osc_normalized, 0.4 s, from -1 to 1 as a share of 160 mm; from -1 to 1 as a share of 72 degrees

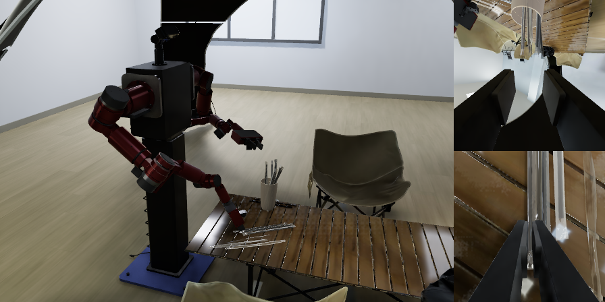R 458 -145 17, 34 26 -90, 60 -80 0, 4. L 425 218 286, 75 -63 -21, 61 78 -16, 31. Camera 952 -1674 976, -32 88 -34, 94 34 0

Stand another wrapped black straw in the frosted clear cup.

[-0.014, -0.002, 0.133, 0.011, 0.014, -0.017, 0.93, 0.000, 0.000, 0.000, 0.000, 0.000, 0.000, 0.25]
